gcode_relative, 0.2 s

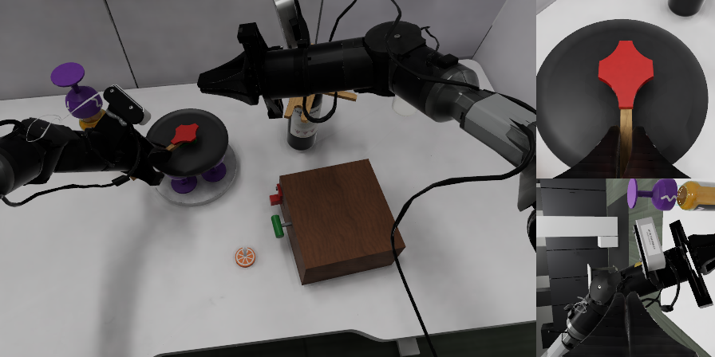R 391 35 316, 20 95 -24, 0 -24 -97, 0. L 425 142 123, 42 -51 -75, -76 -65 1, 8. Camera 17 1 694, 51 -5 -86, -10 -99 0

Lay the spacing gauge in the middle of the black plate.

T1 G91 G1 X-10.8 Y4.7 Z-23.0 A-5.0 B1.9 C1.8 S0.0
T2 G91 G1 X-0.8 Y-1.3 Z-7.5 A-0.4 B-0.2 C-0.2 S0.0
